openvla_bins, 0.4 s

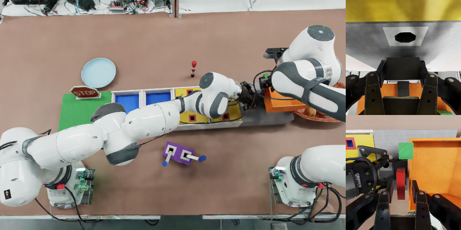R 417 -112 895, 3 34 94, 100 -6 -1, 34. L 400 -76 998, 78 18 61, -5 -94 33, 51. Camera 1036, -2 -34 -94

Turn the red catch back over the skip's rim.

128 128 128 128 128 128 102 128 128 128 128 128 128 31
